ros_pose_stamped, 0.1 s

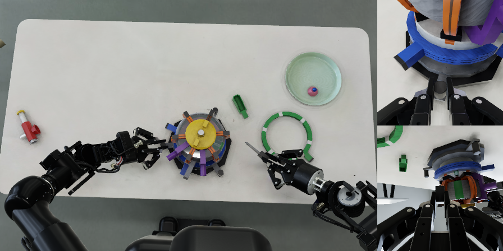R 312 -189 164, 44 67 -60, -79 60 10, 14. L 355 123 46, 29 -76 -59, -94 -35 0, 19. Camera 140 29 1358, 21 1 -98, 5 -100 0
right_pose: {position: {x: 0.3116, y: -0.1889, z: 0.1640}, orientation: {x: -0.377, y: 0.811, z: 0.237, w: 0.379}}
right_gripper: {position: 0.0143}
left_pose: {position: {x: 0.3554, y: 0.1234, z: 0.0455}, orientation: {x: 0.734, y: -0.506, z: 0.373, w: 0.258}}
left_gripper: {position: 0.0185}

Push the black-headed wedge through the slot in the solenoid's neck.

right_pose: {position: {x: 0.3206, y: -0.1458, z: 0.2037}, orientation: {x: -0.437, y: 0.783, z: 0.246, w: 0.368}}
right_gripper: {position: 0.0000}
left_pose: {position: {x: 0.3553, y: 0.1234, z: 0.0455}, orientation: {x: 0.734, y: -0.506, z: 0.373, w: 0.258}}
left_gripper: {position: 0.0181}
